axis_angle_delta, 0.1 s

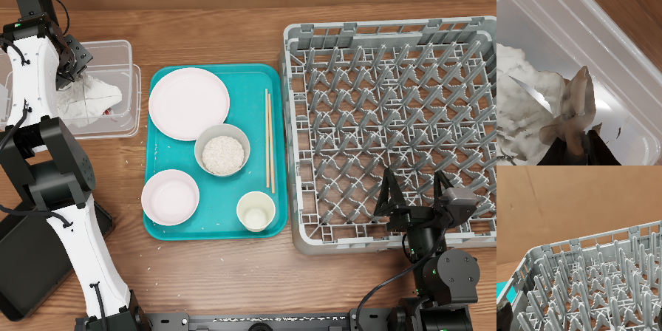R 245 -253 206, 100 1 -6, 0 -97 -24, 93. L 544 420 86, 30 18 -94, 70 -71 9, 11. Camera 30 33 914, 33 0 -95, -2 -100 -1

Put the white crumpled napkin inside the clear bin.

right position: 0.0 0.0 0.0
left position: -0.2 0.1 -0.4; rotation: 0.50 0.53 -0.69 1.4; gripper: 0.5
